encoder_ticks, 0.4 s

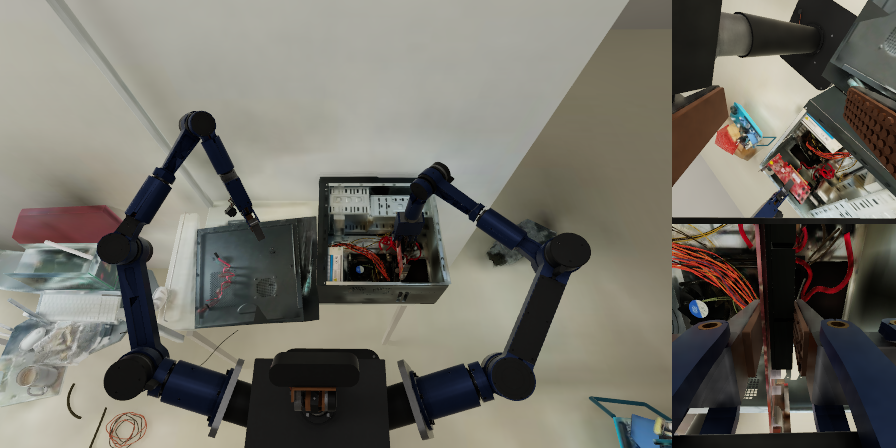R joints 12 44 -75 108 88 44, 479 -260 249, 1 1 -100, 2 -100 -1, 17. L joints -24 57 -40 33 -120 15, 384 191 483, -50 -33 -80, 68 42 -60, 74. Camera -95 -45 1366, 50 1 -86, 1 -100 -1
2186,2550,1195,3282,3047,2553,17,1778,2692,1588,2423,680,2221,74

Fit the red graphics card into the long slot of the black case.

2167,2546,1179,3272,3029,2557,0,1781,2695,1585,2423,682,2219,75
